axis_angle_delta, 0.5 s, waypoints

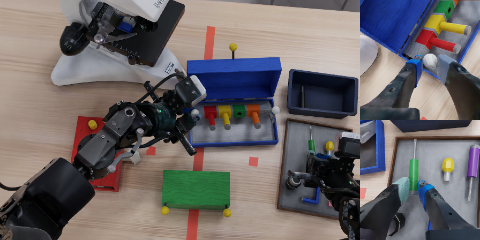R 300 -233 48, 70 17 -70, 3 -98 -21, 12. L 356 14 79, 43 -55 -72, -79 -61 0, 15. Camera 37 13 890, 35 3 -94, 9 -100 0

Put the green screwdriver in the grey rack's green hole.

right position: 0.8 7.4 8.8; rotation: 0.23 0.97 0.06 16.6; gripper: 0.0
left position: 0.0 0.0 0.0; rotation: -0.71 0.49 0.50 0.1; gripper: 0.4
